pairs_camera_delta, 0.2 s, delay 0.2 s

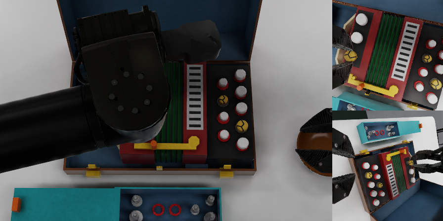R 208 46 738, -69 4 72, 30 -89 34, 30. L -56 0 813, 0 35 94, 24 91 -34, 22. Camera 861, -1 -36 -93

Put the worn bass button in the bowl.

R: position x=+0 y=+0 z=+0 rotation rx=+0.0 ry=+0.0 rz=-0.1 grip=-1 | L: position x=+3 y=+2 z=+2 rotation rx=-0.1 ry=+0.5 rz=-0.8 grip=+14
